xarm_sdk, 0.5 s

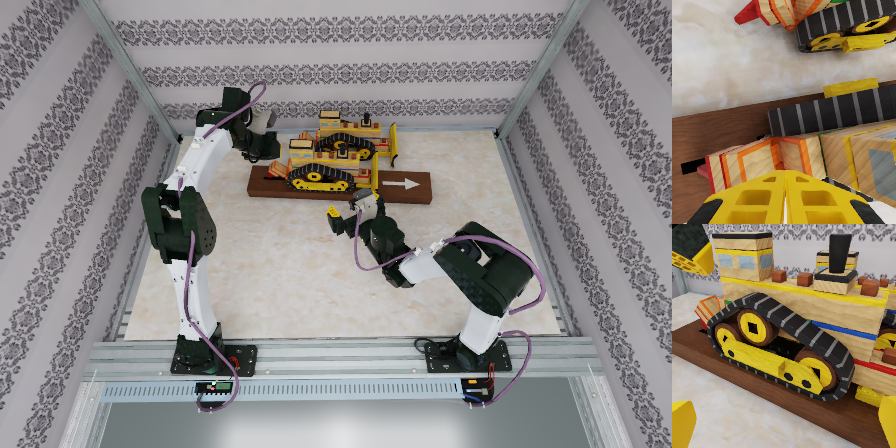R 369 -29 131, 89 45 -10, 45 -89 0, 93. L 520 174 159, 40 -42 -82, -27 -90 33, 0. Camera -102 2 848, 49 1 -87, -1 -100 -1
right.set_servo_cartesian([368.9, -28.8, 131.4, 177.3, -84.1, 29.5])
right.set_gripper_position(848)
left.set_servo_cartesian([520.2, 174.1, 158.9, 157.8, -28.2, -5.5])
left.set_gripper_position(0)

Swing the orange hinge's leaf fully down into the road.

right.set_servo_cartesian([368.9, -29.0, 131.6, 177.0, -84.0, 29.8])
right.set_gripper_position(850)
left.set_servo_cartesian([523.0, 178.6, 128.3, 155.9, -25.4, -4.2])
